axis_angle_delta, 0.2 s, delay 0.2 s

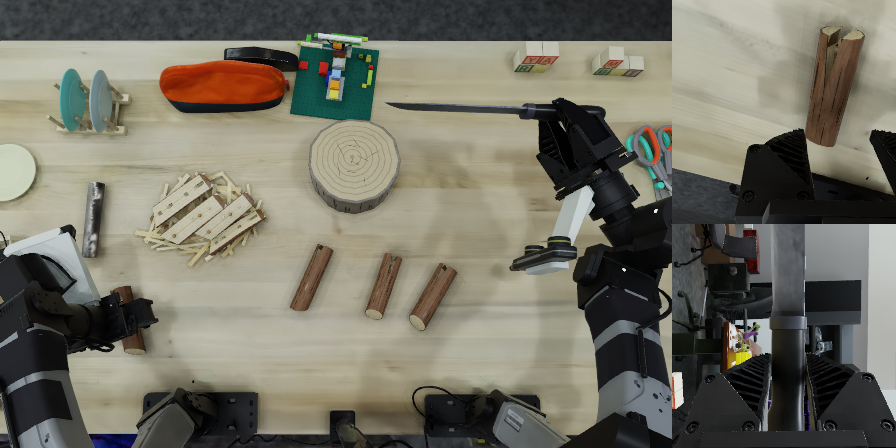R 444 -278 274, 87 50 -1, 1 0 100, 29. L 148 375 60, -5 0 -100, 36 -93 -2, 60. Camera 177 10 870, 19 0 -98, 1 -100 0

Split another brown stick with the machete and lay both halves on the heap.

right position: 0.0 0.0 0.0; rotation: 0.83 0.56 0.01 0.1; gripper: 0.0
left position: 0.0 -0.1 0.0; rotation: -0.44 -0.78 -0.44 2.1; gripper: 6.0
